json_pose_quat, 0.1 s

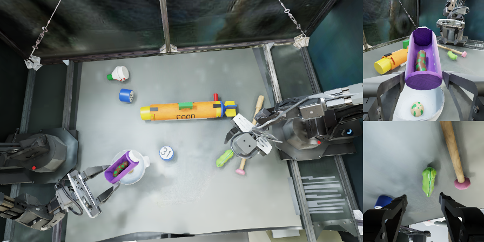R -44 -199 80, -27 50 -82, -79 -61 -11, 51. L -104 202 131, 49 -87 -7, -87 -50 1, 52. Camera -181 -17 835, 32 -1 -95, -9 -100 -1
{"right": {"position": [-0.044, -0.199, 0.080], "rotation": [0.176, -0.864, 0.406, 0.241], "gripper": 0.051}, "left": {"position": [-0.104, 0.202, 0.131], "rotation": [0.347, 0.634, -0.363, 0.588], "gripper": 0.052}}

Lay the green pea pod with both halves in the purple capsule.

{"right": {"position": [-0.050, -0.199, 0.070], "rotation": [0.134, -0.864, 0.417, 0.248], "gripper": 0.052}, "left": {"position": [-0.100, 0.203, 0.130], "rotation": [0.342, 0.632, -0.367, 0.591], "gripper": 0.035}}
